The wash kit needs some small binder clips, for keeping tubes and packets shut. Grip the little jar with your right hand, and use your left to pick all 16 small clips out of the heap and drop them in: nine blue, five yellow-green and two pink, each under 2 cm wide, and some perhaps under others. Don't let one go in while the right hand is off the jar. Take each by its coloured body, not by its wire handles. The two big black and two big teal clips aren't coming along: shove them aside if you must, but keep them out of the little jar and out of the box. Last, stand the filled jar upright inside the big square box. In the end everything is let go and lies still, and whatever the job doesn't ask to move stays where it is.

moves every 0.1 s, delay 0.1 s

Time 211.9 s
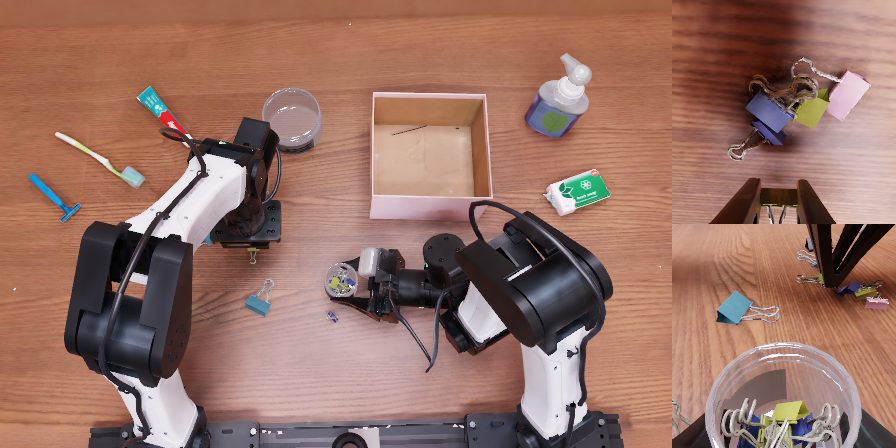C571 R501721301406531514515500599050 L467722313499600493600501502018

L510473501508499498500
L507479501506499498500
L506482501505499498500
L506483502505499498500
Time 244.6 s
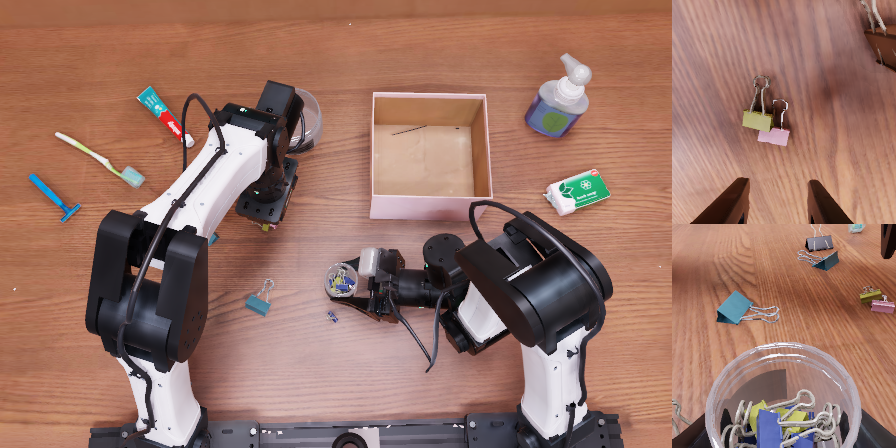C571 R501721301406531514515500599050 L480717327501600504529496596028

L496537488496507502500
L497532489496505502500
L497525490496504501500
L498516491497503501500
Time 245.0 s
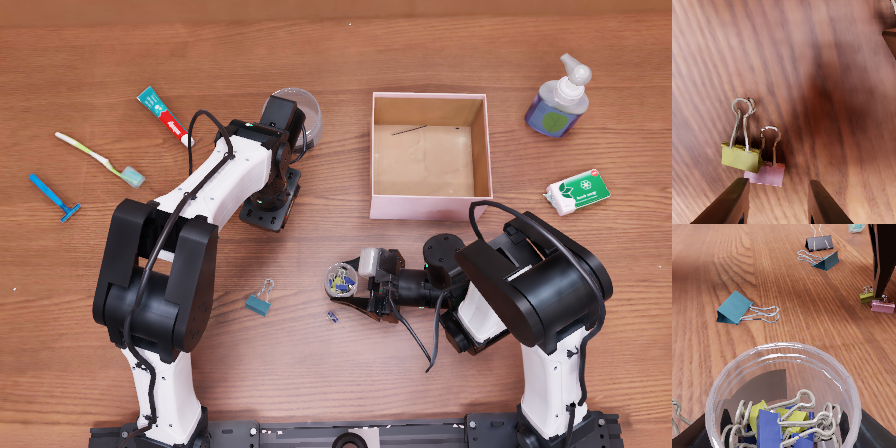C571 R501721301406531514515500599050 L479727326501600502532498595028

L498512491497503501500
L498510491497503501500
L498510490497503501500
L497510490497503501500
L497510490497503501500
L497510490497503501500
L497509490497503501500
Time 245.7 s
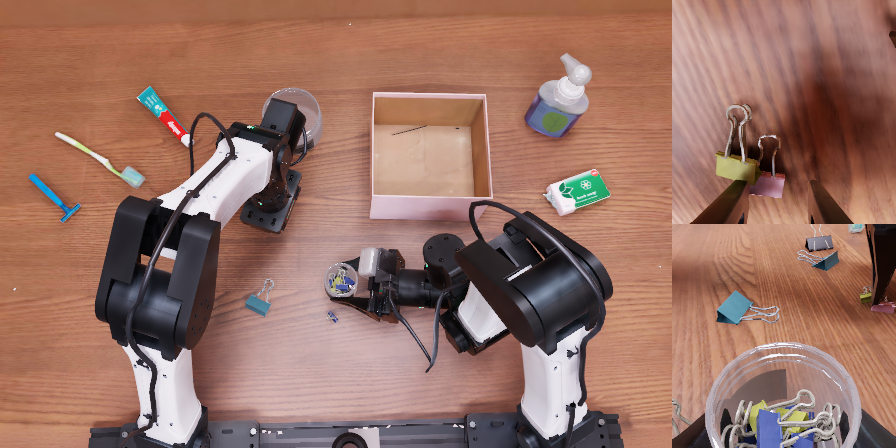C571 R501721301406531514515500599050 L479727326501600502532498595028

L497510490497503501500
L497509490497502501500
L497509490497502501500
L497509490497502501500
L497509490497502501500
L498509490497502501500
L497509490497502501500
L497503490497502501500
L497496490497502501500
L498494490497502501506
L499491491498502501506
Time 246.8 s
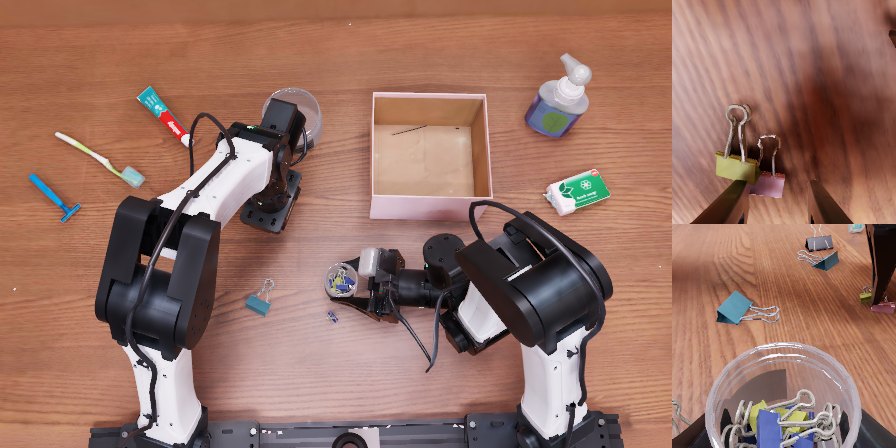C571 R501721301406531514515500599050 L479727325500600501533499594030

L500491495
L500491498
L501491499
L501492499
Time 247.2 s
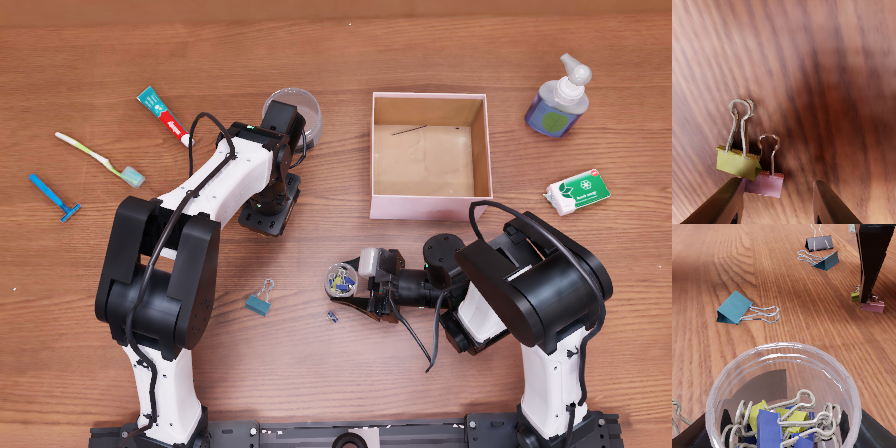C571 R501721301406531514515500599050 L479727324500600499533501594033

L501493500
L500495499
L500498500
L500500499
L500501498
L500503498
L500505498
L500506497
L500507496
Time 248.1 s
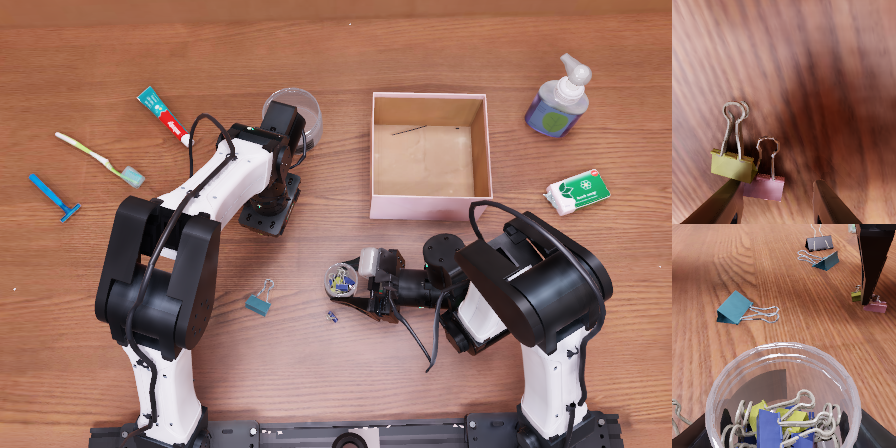C571 R501721301406531514515500599050 L479728324500600500533500594033

L499507496
L499506496
L499505495
L500505496
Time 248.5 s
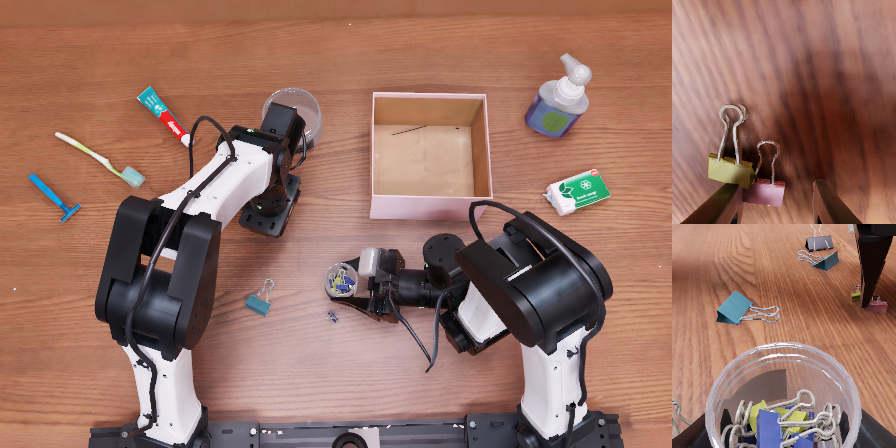C571 R501721301406531514515500599050 L479728324500600501533499594033

L500505496
L499504497
L499503498
L500502498
